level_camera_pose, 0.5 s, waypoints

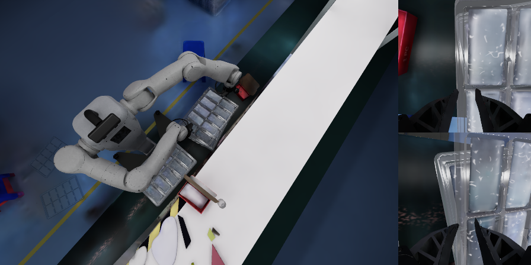R -69 1081 298, 22 95 22, 57 -31 76, 26. L 211 1075 600, 4 100 3, -60 4 -80, 26. Camera 1224, 0 96 27, 100 0 0
R483770325522595522557469576026 L553769400504600503440504420026

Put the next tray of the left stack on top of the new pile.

R484771326521595522557470576027 L553769402503600504440505420026
